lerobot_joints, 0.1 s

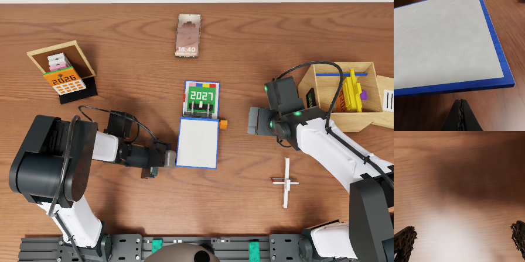R joints 17 88 46 -25 6 20, 322 -179 66, 39 -1 -92, -7 -100 -2, 93. L joints -10 108 31 -3 62 84, 218 74 27, -5 -88 -47, -99 9 -7, 0. Camera 3 20 883, 34 0 -94, 0 -100 0
{"right_j1.pos": 17.1, "right_j2.pos": 87.9, "right_j3.pos": 45.8, "right_j4.pos": -25.0, "right_j5.pos": 6.3, "right_j6.pos": 19.8, "right_grip.pos": 100, "left_j1.pos": -9.5, "left_j2.pos": 107.7, "left_j3.pos": 30.9, "left_j4.pos": -2.6, "left_j5.pos": 62.2, "left_j6.pos": 83.7, "left_grip.pos": 0}

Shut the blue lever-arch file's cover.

{"right_j1.pos": 17.1, "right_j2.pos": 87.9, "right_j3.pos": 45.8, "right_j4.pos": -25.0, "right_j5.pos": 6.3, "right_j6.pos": 19.8, "right_grip.pos": 100, "left_j1.pos": -14.7, "left_j2.pos": 104.8, "left_j3.pos": 28.6, "left_j4.pos": 6.8, "left_j5.pos": 59.2, "left_j6.pos": 69.2, "left_grip.pos": 0}
